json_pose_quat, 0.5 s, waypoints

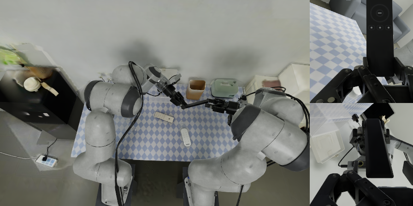R 403 -259 267, 29 94 -17, -75 33 58, 75. L 409 -142 201, -60 -73 -32, -74 36 57, 46. Camera -93 23 1136, 48 2 -88, 5 -100 1
{"right": {"position": [0.403, -0.259, 0.267], "rotation": [0.375, -0.245, 0.725, 0.523], "gripper": 0.075}, "left": {"position": [0.409, -0.142, 0.201], "rotation": [0.580, 0.563, -0.584, 0.069], "gripper": 0.046}}

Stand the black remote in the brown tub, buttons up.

{"right": {"position": [0.414, -0.252, 0.262], "rotation": [0.383, -0.234, 0.731, 0.514], "gripper": 0.071}, "left": {"position": [0.410, -0.141, 0.200], "rotation": [0.581, 0.561, -0.586, 0.069], "gripper": 0.006}}
